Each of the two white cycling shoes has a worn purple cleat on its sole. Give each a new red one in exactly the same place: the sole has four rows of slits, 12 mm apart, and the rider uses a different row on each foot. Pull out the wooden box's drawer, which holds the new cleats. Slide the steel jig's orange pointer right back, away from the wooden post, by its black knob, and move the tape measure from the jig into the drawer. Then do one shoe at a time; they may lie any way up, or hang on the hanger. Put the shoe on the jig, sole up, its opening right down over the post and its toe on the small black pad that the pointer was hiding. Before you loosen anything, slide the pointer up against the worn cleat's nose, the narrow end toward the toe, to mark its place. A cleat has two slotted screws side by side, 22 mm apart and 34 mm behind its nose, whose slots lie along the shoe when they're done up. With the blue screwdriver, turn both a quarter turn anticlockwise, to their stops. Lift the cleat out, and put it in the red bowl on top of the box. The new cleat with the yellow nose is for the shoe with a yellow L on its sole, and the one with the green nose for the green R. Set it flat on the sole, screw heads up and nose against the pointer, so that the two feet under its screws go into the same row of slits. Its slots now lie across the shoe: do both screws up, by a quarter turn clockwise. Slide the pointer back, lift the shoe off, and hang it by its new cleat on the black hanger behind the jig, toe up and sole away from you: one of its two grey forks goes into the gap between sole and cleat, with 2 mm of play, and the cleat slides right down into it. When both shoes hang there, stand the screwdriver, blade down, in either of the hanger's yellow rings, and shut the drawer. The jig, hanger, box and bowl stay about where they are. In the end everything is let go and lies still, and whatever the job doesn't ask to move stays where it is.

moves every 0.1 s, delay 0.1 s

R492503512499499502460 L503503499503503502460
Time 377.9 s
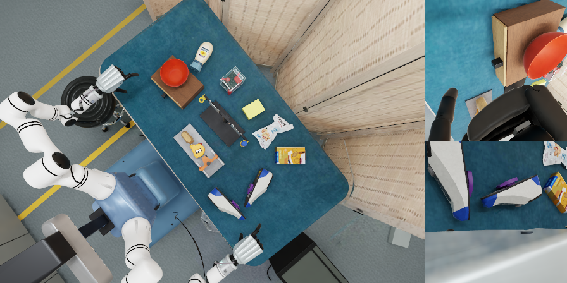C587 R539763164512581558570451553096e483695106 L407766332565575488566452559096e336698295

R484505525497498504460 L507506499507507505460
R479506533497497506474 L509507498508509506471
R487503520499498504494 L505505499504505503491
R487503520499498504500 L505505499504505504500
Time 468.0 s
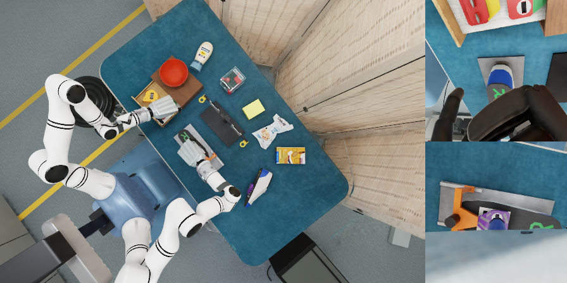C587 R477766252491599488425502566021e479677202 L451774294521587455585507552083e394675300

R501500499500509500490 L518504476496498498478
R501499499499512500490 L524505468495499497489
R501499499499508500490 L514503481497499498500
R501494499500503500490 L514503483498499498500
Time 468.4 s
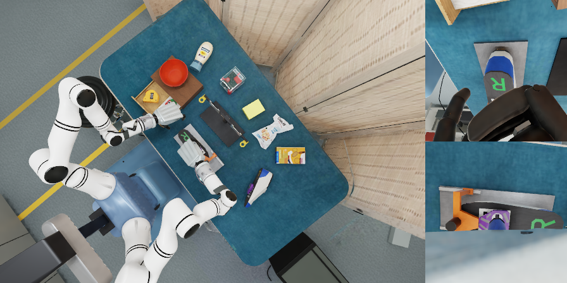C587 R477766252491599489432502573021e478674203 L457775285524584451584508554066e400679298

R501489500 L518504478498498497500
R501486501 L523505469496499497500
R501489502 L514503481497499498500
R504488500 L514503482498499498500
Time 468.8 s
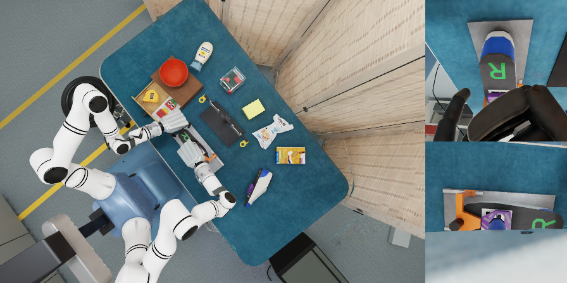C587 R477764251491599488433503574021e477671202 L464777276527581448583507555066e407685295

R507486497500501499490 L518504477497498497500
R509483497 L523505469496499497500
R506488500 L514503482498499498500
R513489495501502498490 L514503482498498498500
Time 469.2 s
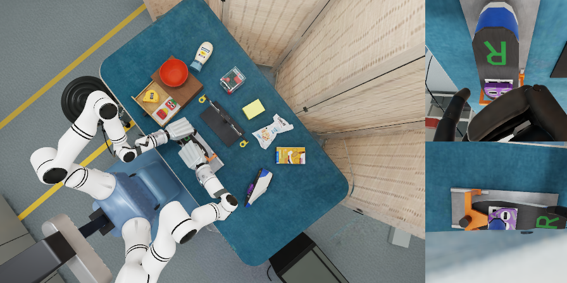C587 R480760249492599487433505574021e477667201 L470778267531578445582507556066e413691290

R521487489501502496490 L518504478497498498500
R524485487501503495490 L520504472496499497500
R517488492501502497490 L513503482497499498500
R513489494500502498490 L505502492
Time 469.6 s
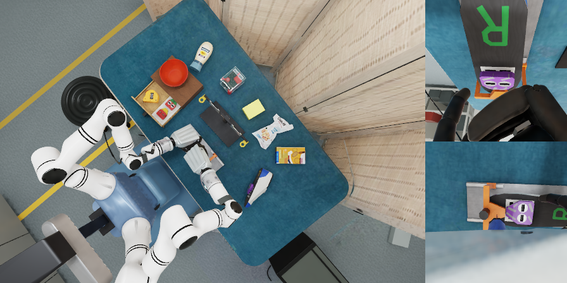C587 R487756245498599486435509576021e478664199 L477780259535574443581507558066e417696285

R513490494501502498490 L502501499
R513490495501502498490
R510492495501501498490
R508492497
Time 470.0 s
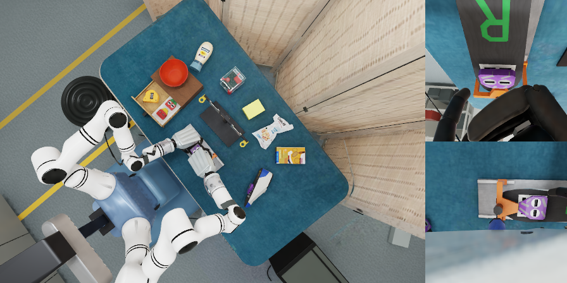C587 R492754241501599485437512577021e478662197 L477780258535574443581507558066e418697284

R507493498
R506494499501501499490
R507493499
R506493499501501499490
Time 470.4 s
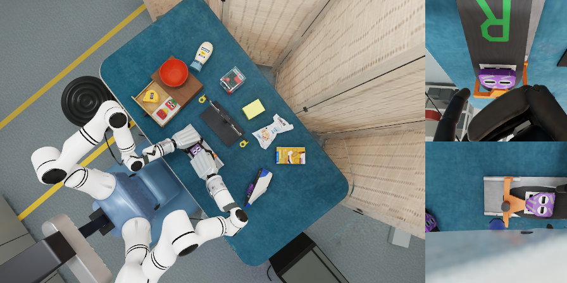C587 R494753239503599485437513577021e479661196 L478780258535574442581507558066e418697284

R505494499
R503495501
R501496502
R501496502
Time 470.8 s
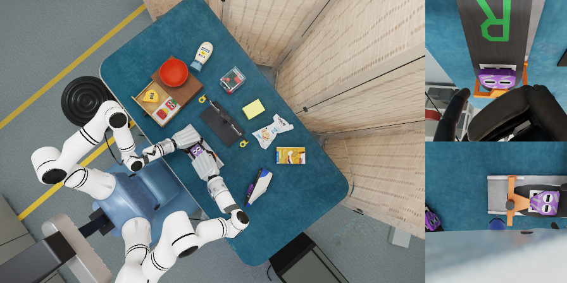C587 R496752238503599484438514577021e479660195 L478780258535574442581507558066e418697284

R501496502
R501497503
R500498502
R500498502e501496496
hold
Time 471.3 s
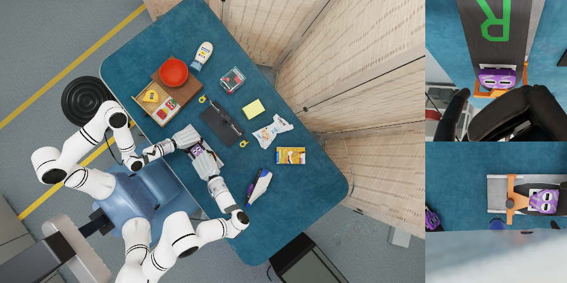C587 R496751239503599485438513577021e479660195 L478780258535574442581507558066e418697284

hold
hold
hold
L502504497506500504500
L504508494511500508500
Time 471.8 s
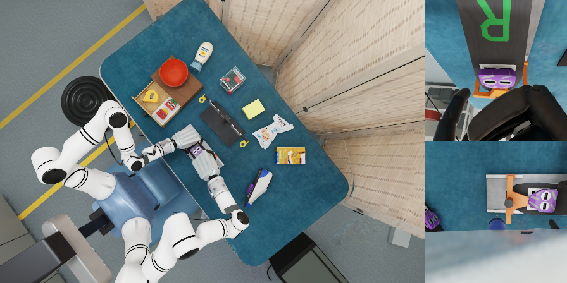C587 R496751239503599486438513577021e480660194 L478781258534575444581507558066e419697283

L504504494506500505500
L503504497504500504500
L502506499506500505500
L503506495506500505500
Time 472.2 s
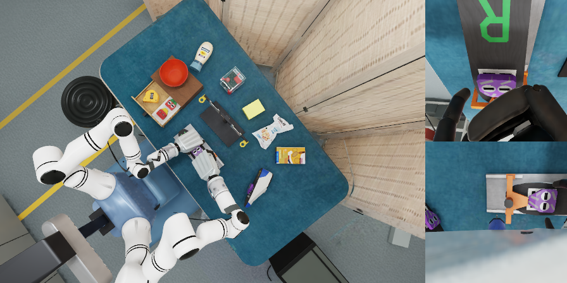C587 R496751239503599486438513577021e480660194 L479783256527583452581507559066e424697277

L501507498503500503500
L501507500
L499508501
L499506501
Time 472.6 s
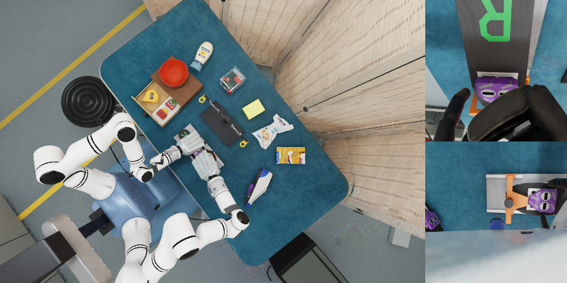C587 R496751239503599486438513577021e480660194 L479786255525586455581508559065e426698273

L499503501
hold
hold
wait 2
L500501501501500500460
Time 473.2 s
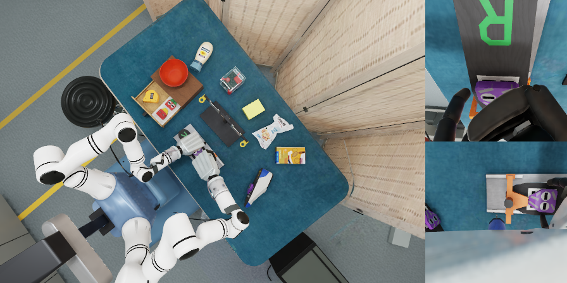C587 R496751239503599486438513577021e480660194 L479787255524586455581508559065e426699273

L500500501501500500460
L500500500501500500460
L500500500500500500460
L500500500500500500460
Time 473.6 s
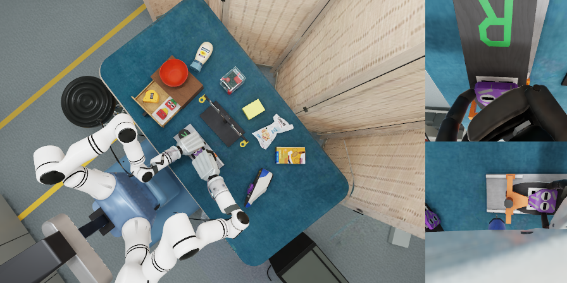C587 R496751239503599486438513577021e480660194 L479787255525586455581507559049e426699273

R508504491500500502490 L500493501
R517508483501500505490 L500486501
R522511479501501506490 L498475507500498500490
R520511480501500507490 L496470512501496501490
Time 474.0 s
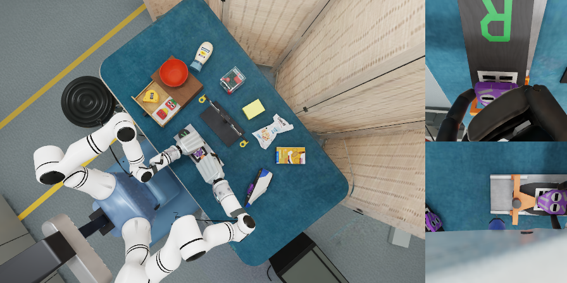C587 R500753235499599487438510578021e485664191 L479784256524586456580508559049e426696274

R516510483501499506490 L494478524502492501490
R513509486502499504490 L493490531501490502490
R511507488502499504490 L490497536502488503490
R507505492 L495498523501492501490
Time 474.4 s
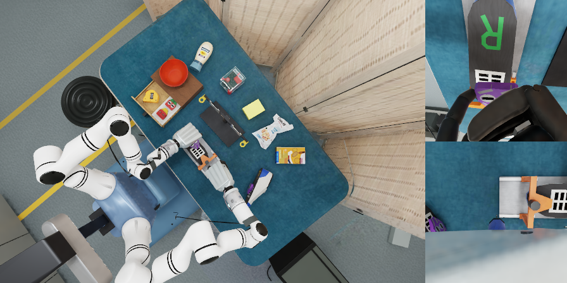C587 R507756228491599489438504578021e494672185 L476777266526588461573508568049e424690278

R502502497 L495498522501492501490
R498500501 L493497529501490501490
R498500501 L491496537502488502490
L494497525501492501490
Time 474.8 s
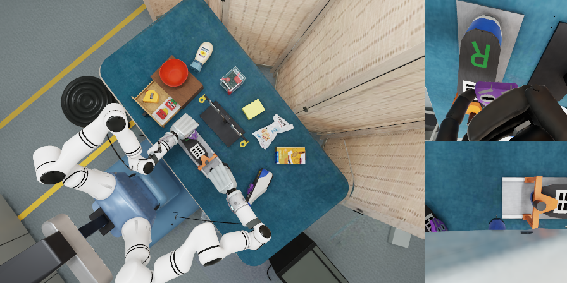C587 R509757227490599489437502578021e496675183 L473776277529589466564508577049e422689281

R498501500 L495497524500492500490
L492497529500491501490
L490495536501488501490
L494497523500492500490
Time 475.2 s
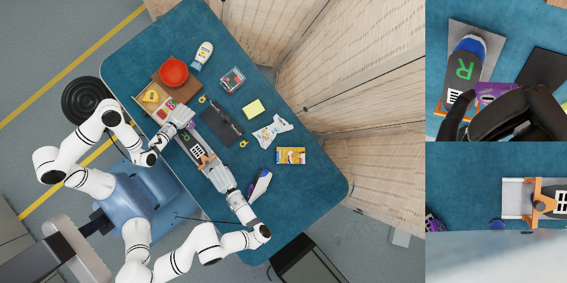C587 R508757227490599489437502578021e496675183 L470775289531590471553508584049e419687285

L494496523500493500490e490500510
L492496529499491501490
L490494537500488500490
L494496524500492499490
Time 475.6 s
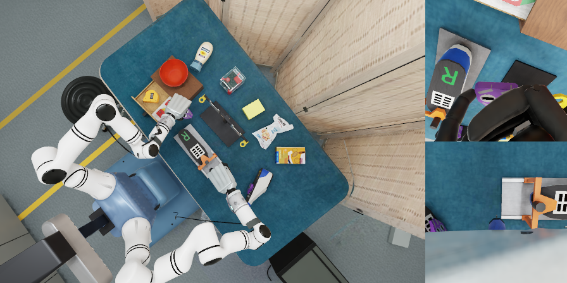C587 R508757227490599489437502578021e496675183 L467773300534591475543509590049e415686289

L494497523499492500490
L492496528499491500490
L490494536500488499490
L493497523499492500490
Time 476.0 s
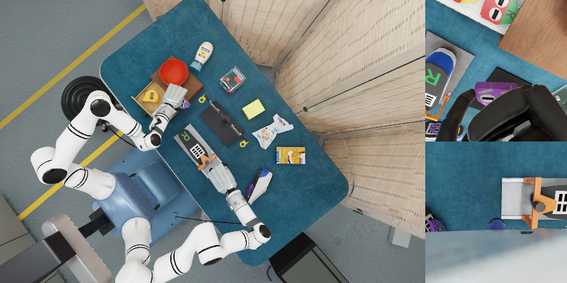C587 R508757227490599489437502578021e496675183 L464772312536591480531509595049e411685292

L494498523499492500490
L493499529500490500490
L490498537500488500490
L494499523500492500490
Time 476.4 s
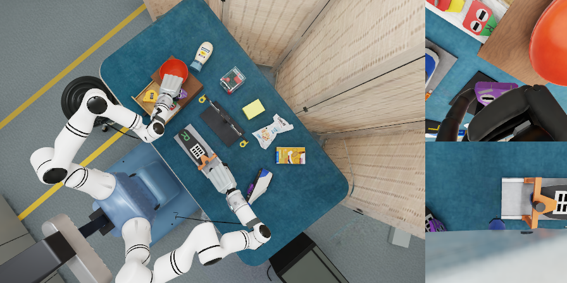C587 R508757227490599489437502578021e496675183 L461771323538591484518509598049e409684293

L494500523500491500490
L493503529500489501490
L491503535500487500490
L494503522500492500490
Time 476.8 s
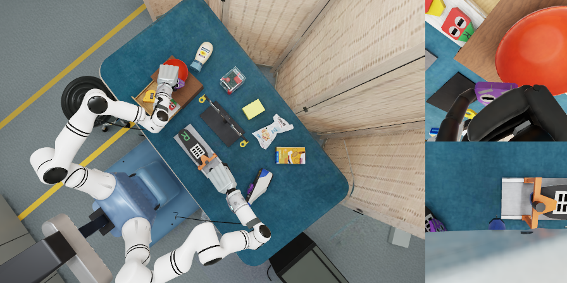C587 R508757227490599489437502578021e496675183 L458771335539592490504509600049e409686293

L494505522500492500490
L493509526500490500490
L493508525500490500490
L496514513500494500490
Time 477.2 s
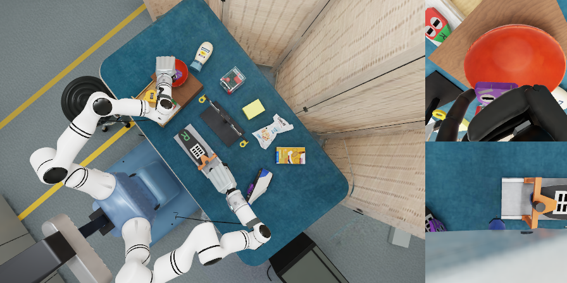C587 R508757227490599489437502578021e496675183 L455773345539592496491508599049e410691292

L500518504
L501519501
L499514502
L499511501
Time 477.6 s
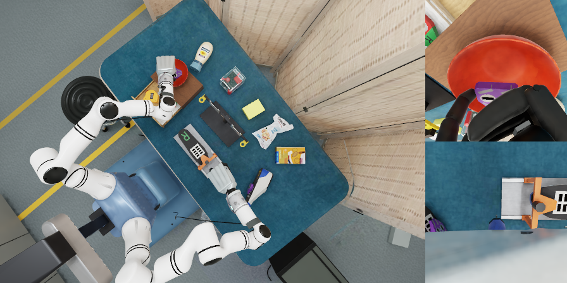C587 R508757227490599489437502578021e496675183 L455780348539592497488509599049e412697290

L500510500
L500509500
L500508501
L500507501
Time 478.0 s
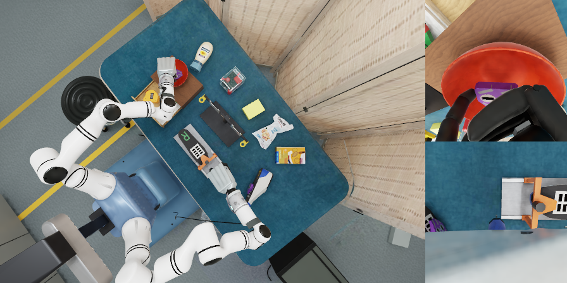C587 R508757227490599489437502578021e496675183 L455783348539592497488509599049e413700289

L500507500
L499505500
L499503500
hold
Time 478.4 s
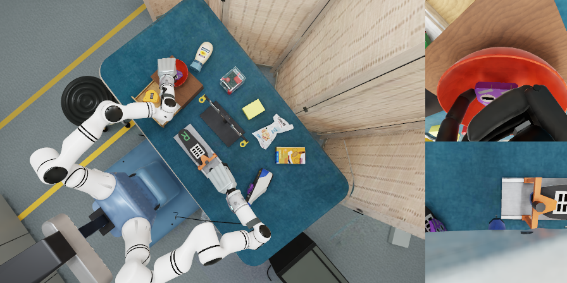C587 R508757227490599489437502578021e496675183 L455786348539592497488509599049e413702288

hold
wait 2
L500500500500500500520
L500499500500500500520
L499480498500499500516
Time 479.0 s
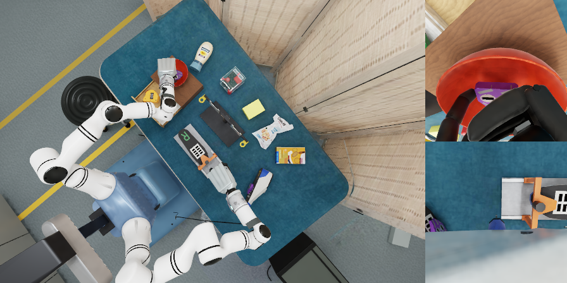C587 R508757227490599489437502578021e496675183 L454786348539592497488508599052e413701289

L499460496500498499505
L494466486502494497500
L488484472503491495500
L487496470502493497500
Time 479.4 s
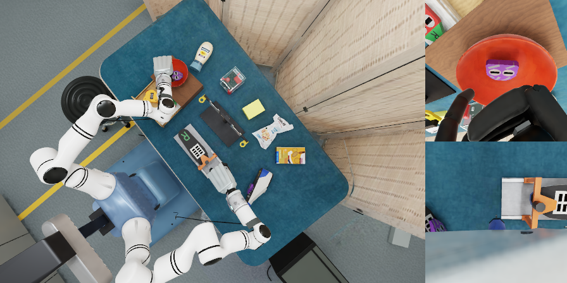C587 R508757227490599489437502578021e496675183 L452775344543590502481507598056e411693291

L487495472503492497500
L486496469503490495500
L486499467502491496500
L488506467503491495500
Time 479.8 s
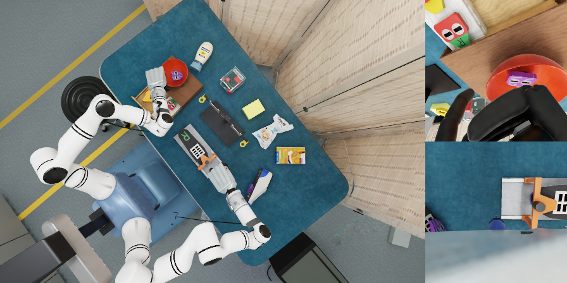C587 R508757227490599489437502578021e496675183 L447773333549586512468504595056e412693291

L490511466504489494500
L493511474502493496500
L498517479502493495500
L501522481503492493500
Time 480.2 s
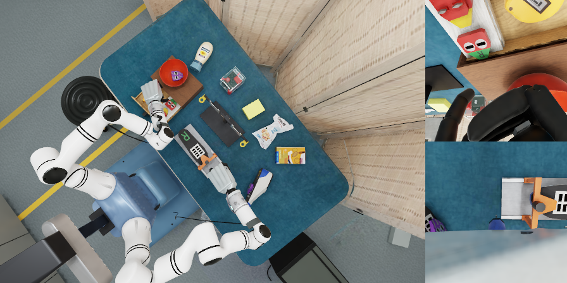C587 R508757227490599489437502578021e496675183 L443777322554581524456503590056e415698287

L501523480502494494500
L502517487503495495500
L502515491502495496500
L503513492501496497500
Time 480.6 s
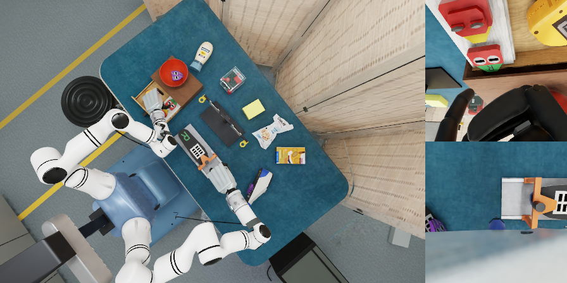C587 R508757227490599489437502578021e496675183 L443785316558575532448504585056e418706282

L503511493501497497500
L503509494501498497500
L502507495
L502506496501499498500
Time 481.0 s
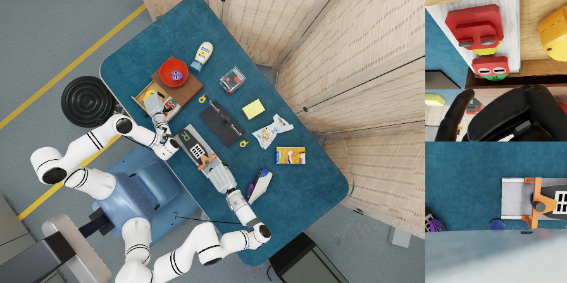C587 R508757227490599489437502578021e496675183 L444790314560572536444505583056e419711278

L502506496501498498500
L502507495501498498500
L502505497
L501503497
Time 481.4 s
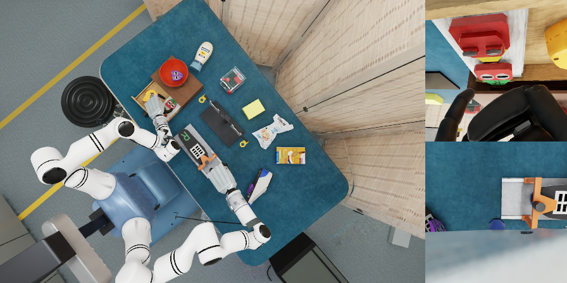C587 R508757227490599489437502578021e496675183 L444792313561569539442505582056e419713276

hold
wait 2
L503505500497500502508
L504509501495500504508
L504510502495499504506
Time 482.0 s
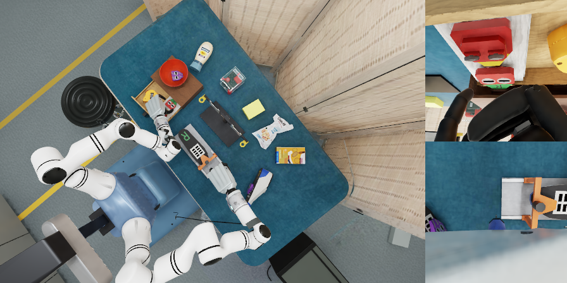C587 R508757227490599489437502578021e496675183 L445794313559572537443505582059e420714274

L503508501497499503500
L502507500
L500508498
L500508499
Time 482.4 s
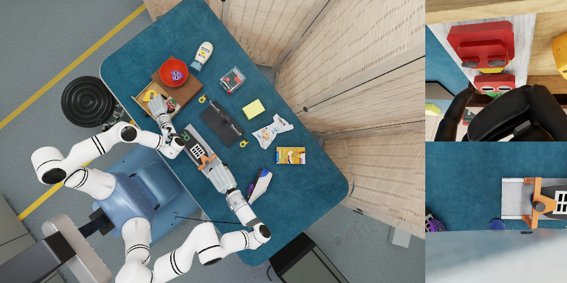C587 R508757227490599489437502578021e496675183 L446797313556575535442506581060e421715272

L501507500
L501504500
hold
hold
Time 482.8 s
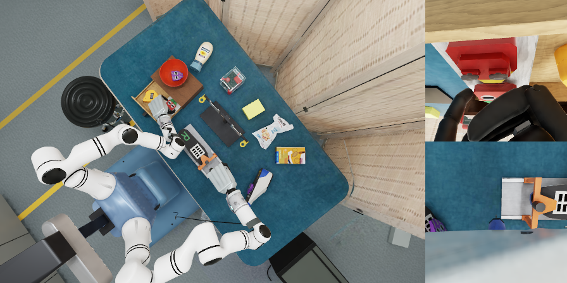C587 R508757227490599489437502578021e496675183 L446799313556575535442506581060e421717270

hold
hold
L500500501499500500460
L500500500499500500460
L500500500500500500460
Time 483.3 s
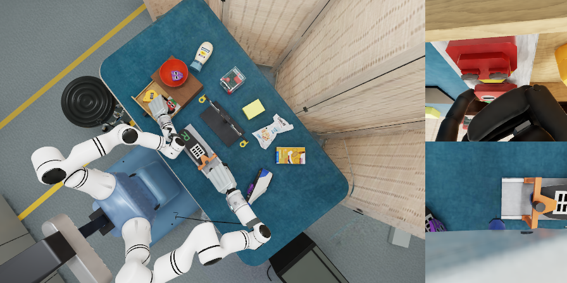C587 R508757227490599489437502578021e496675183 L446799313556575534442506581051e421717270

L500500500500500500460
L500500500500500500460
L500497500498500502490
L500494501496500504490
